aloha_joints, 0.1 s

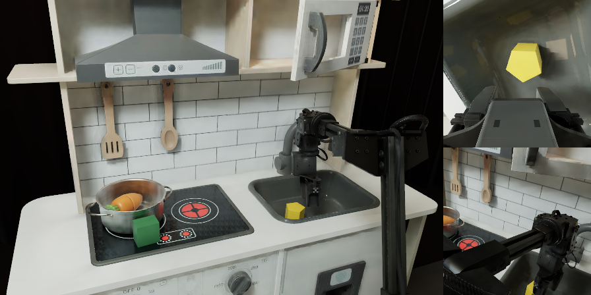R joints -19 23 -14 -5 91 -84, 335 -129 9, -21 1 -98, 88 -43 -19, 41. Camera -196 334 391, 83 -40 -38, -42 -91 3
[-0.329, 0.408, -0.237, -0.083, 1.590, -1.460, 0.80]

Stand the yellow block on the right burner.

[-0.306, 0.371, -0.176, -0.046, 1.496, -1.328, 0.99]
